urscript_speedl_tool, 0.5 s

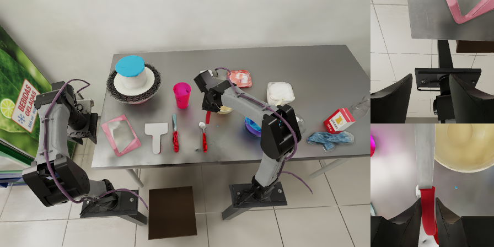R 116 766 545, 10 83 55, 97 4 -24, 18. L -380 710 349, -1 99 13, 100 0 7, 50. Camera 890, 0 86 52, 100 0 0

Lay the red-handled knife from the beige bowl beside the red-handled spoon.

speedl(in_tool([-0.106, -0.054, 0.008, 0.08, -0.20, -0.21]), a=5) # right
rq_move(255) # right
speedl(in_tool([0.000, 0.000, 0.000, 0.00, 0.00, 0.00]), a=5) # left
rq_move(109) # left
